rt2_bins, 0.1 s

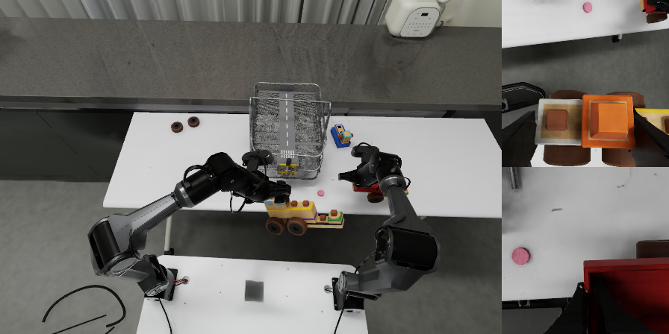R 325 -331 127, 26 0 -97, 0 -100 0, 4. L 182 -44 281, 14 -52 -84, -16 -85 50, 63. Camera -130 -2 938, 52 3 -85, 5 -100 -1

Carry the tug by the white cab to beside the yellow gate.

0 128 128 128 128 128 128 255 132 127 120 135 127 133 129
